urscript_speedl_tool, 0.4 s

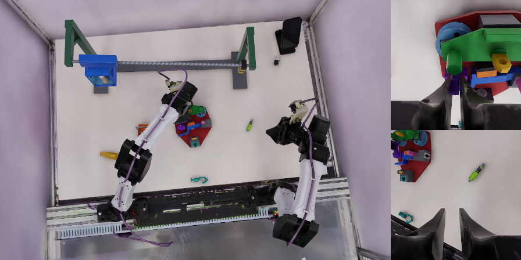R 289 1207 230, -55 61 57, 83 49 27, 20. L -53 1334 296, -3 99 15, 99 0 16, 8. Camera 1391, 1 98 19, 100 -1 0

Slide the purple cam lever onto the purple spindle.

speedl(in_tool([0.000, 0.000, 0.000, 0.00, 0.00, 0.00]), a=5) # right
rq_move(197) # right
speedl(in_tool([0.000, 0.001, -0.003, -0.01, 0.00, 0.00]), a=5) # left
rq_move(187) # left
